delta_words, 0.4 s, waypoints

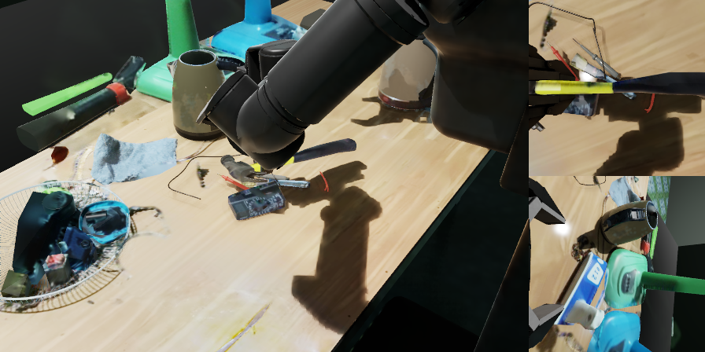R 157 581 1273, -73 61 30, 38 0 93, 107. L 3 680 933, 0 100 -1, 48 -1 -88, 19. Camera 766, 0 61 80, 100 -1 0

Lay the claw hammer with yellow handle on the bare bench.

L left 2 up 2 near 1 cw 1 close 19
